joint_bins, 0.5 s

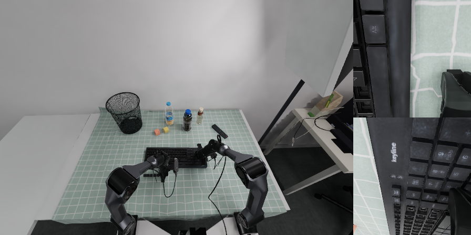R joints 19 107 -64 37 39 77, 343 -87 38, 12 41 -90, -98 -7 -17, 0. L joints -37 102 -58 1 50 54, 245 118 23, -2 1 -100, -100 3 2, 13. Camera -85 46 918, 67 -1 -74, -3 -100 0

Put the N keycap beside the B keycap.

128 128 128 128 128 128 0 131 123 108 127 152 132 63
